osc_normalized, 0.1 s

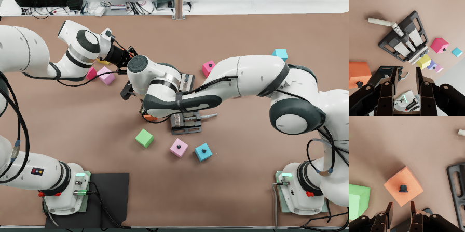R 306 142 116, -2 -2 -100, 90 -44 -1, 31. L 491 201 177, 2 -67 -74, 66 -55 51, 32. Camera -85 24 1035, 36 1 -93, 0 -100 -1

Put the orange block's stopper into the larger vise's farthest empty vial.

[0.003, -0.002, 0.000, 0.000, 0.000, 0.000, 0.29, -0.004, 0.000, 0.000, 0.001, 0.005, -0.003, 0.30]
